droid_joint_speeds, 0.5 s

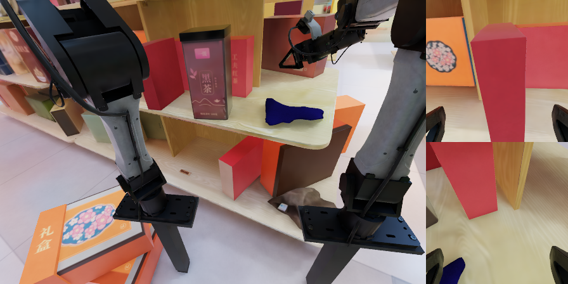R joints -4 96 80 -29 -47 -34, 439 -136 140, 53 70 -48, 78 -62 -3, 98. L joints 53 72 41 22 65 11, 314 393 173, 97 -22 -7, -22 -97 -4, 98. Camera -256 -3 319, 78 19 -59, 17 -98 -9

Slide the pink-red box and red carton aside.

[0.12, 0.35, 0.47, -0.19, -0.15, -0.14, 0.00, 0.00, 0.00, -0.01, 0.02, 0.00, -0.02, 0.00]
